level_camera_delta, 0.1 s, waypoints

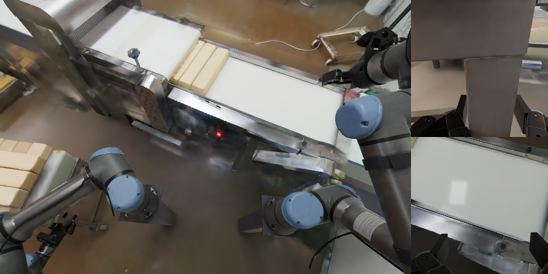R 440 493 451, 4 87 49, 100 1 -10, 88. L -781 1285 126, 22 27 94, 97 0 -23, 53. Camera 920, 2 89 46, 100 -2 0

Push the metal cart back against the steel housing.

R500500500500500500501 L507500503499500500499
